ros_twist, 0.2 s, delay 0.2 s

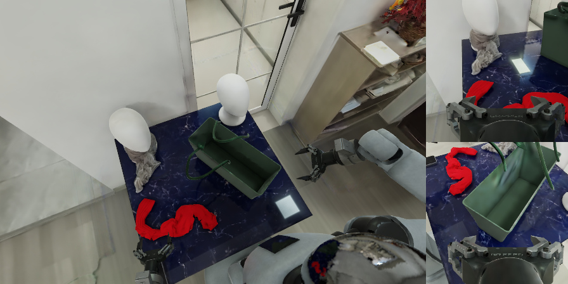R 285 -274 276, 32 48 -82, 86 -51 4, 102. L 298 343 163, 78 -21 -58, -26 -96 -1, 102. Camera 136 164 1109, 42 -19 -89, -42 -91 0

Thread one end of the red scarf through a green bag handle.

right_twist: {linear: {x: -0.006, y: 0.123, z: 0.012}, angular: {x: -0.17, y: 0.02, z: 0.64}}
right_gripper: {position: 0.102}
left_twist: {linear: {x: 0.000, y: 0.000, z: 0.000}, angular: {x: 0.00, y: 0.00, z: 0.00}}
left_gripper: {position: 0.102}
